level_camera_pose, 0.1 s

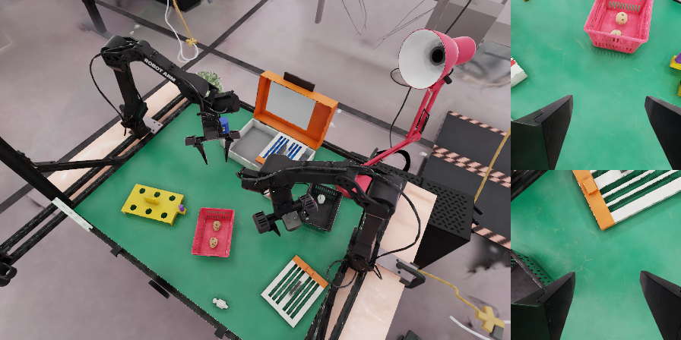R 97 819 337, 20 93 -30, -93 9 -35, 54. L -129 792 569, 13 69 -72, -99 0 -17, 60. Camera 914, 0 83 55, 100 0 0
R524705334520593470407509465054 L468698392513569428401500483060

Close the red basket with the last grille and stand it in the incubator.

R524707326524592468411507455055 L468698392513569428401501483060
